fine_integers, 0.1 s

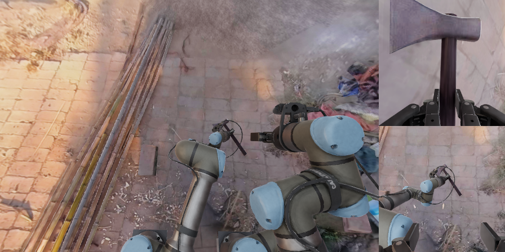R 367 -259 782, 46 1 -89, -2 -100 -2, 87. L 741 -288 129, 53 -50 -69, 31 -64 70, 26. Camera 66 9 1353, 52 2 -86, 2 -100 -1
36715,-25859,78193,-30377,304,-7373,8732,74115,-28833,12862,22975,6634,5186,2574

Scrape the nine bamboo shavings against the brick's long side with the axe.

36716,-25859,78196,-30376,305,-7374,8733,77606,-34156,12684,22875,7139,5406,24
